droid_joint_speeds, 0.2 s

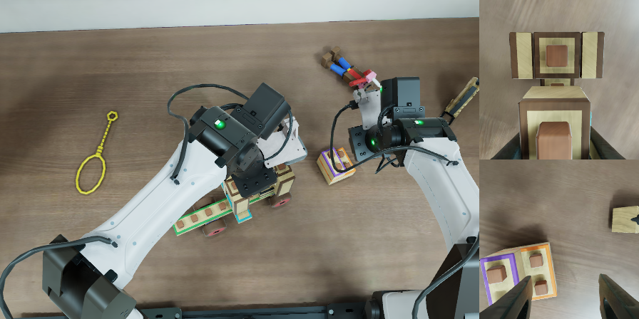R joints -1 89 63 -42 -3 -12, 354 -242 117, 37 4 -93, 21 -98 4, 42. L joints -43 99 94 -71 6 25, 264 -9 193, 10 -24 -97, -92 -38 0, 31. Camera 29 31 896, 35 -1 -94, -3 -100 0

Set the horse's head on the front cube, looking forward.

[-0.22, 0.01, -0.13, 0.28, 0.09, 0.16, 0.55, 0.00, 0.00, 0.00, 0.00, 0.00, 0.00, 1.00]
